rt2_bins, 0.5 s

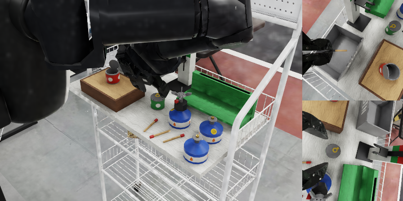R 393 -91 114, 49 9 -87, 18 -98 0, 69. L 564 134 176, 10 -19 -98, -47 86 -21, 4. Camera -295 -693 720, 61 55 -57, 67 -75 0

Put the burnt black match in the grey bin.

0 145 131 101 129 126 127 70 127 127 88 128 129 130 255
